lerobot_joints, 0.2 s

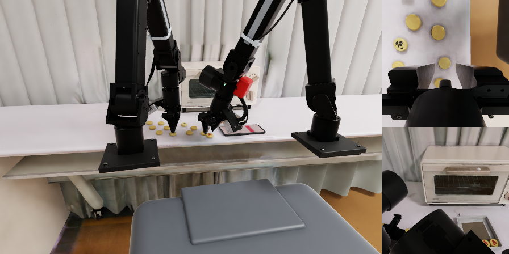R joints 49 104 40 -4 4 -167, 228 3 29, 28 23 -93, 58 -81 -2, 37. L joints -26 107 50 -31 0 -104, 260 126 32, 0 -3 -100, -99 15 0, 39. Camera -470 174 352, 91 -14 -40, -15 -99 0
{"right_j1.pos": 48.8, "right_j2.pos": 103.8, "right_j3.pos": 40.5, "right_j4.pos": -4.0, "right_j5.pos": 4.3, "right_j6.pos": -167.0, "right_grip.pos": 45, "left_j1.pos": -26.0, "left_j2.pos": 106.5, "left_j3.pos": 49.9, "left_j4.pos": -30.7, "left_j5.pos": -0.4, "left_j6.pos": -104.4, "left_grip.pos": 46}

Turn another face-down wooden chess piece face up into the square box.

{"right_j1.pos": 48.9, "right_j2.pos": 103.7, "right_j3.pos": 40.1, "right_j4.pos": -3.6, "right_j5.pos": 5.2, "right_j6.pos": -167.0, "right_grip.pos": 45, "left_j1.pos": -25.9, "left_j2.pos": 106.5, "left_j3.pos": 50.0, "left_j4.pos": -30.2, "left_j5.pos": -0.7, "left_j6.pos": -104.1, "left_grip.pos": 48}
